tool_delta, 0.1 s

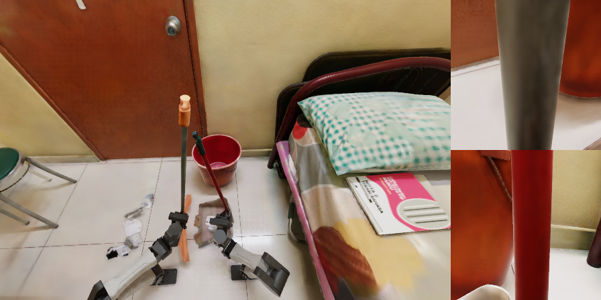R 13 1037 374, 19 0 98, 96 -20 -18, 16. L -243 1020 352, 8 28 96, 97 19 -14, 15. Camera 1209, 0 78 63, 100 0 0

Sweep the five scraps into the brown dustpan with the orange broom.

R504495501503500499484 L487487499498498506485
